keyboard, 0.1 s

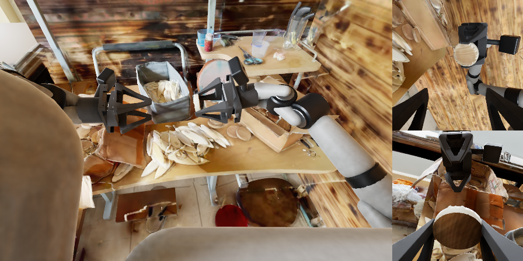R 10 290 369, -98 17 -10, -14 -27 95, 46. L -111 289 348, 97 14 19, 19 -94 -27, 63. Base. Camera 483, 1 71 70, 100 -1 0

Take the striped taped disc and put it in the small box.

R> d9 r2 w4 e1 l2 x45 L> a12 r2 w2 q1 j2
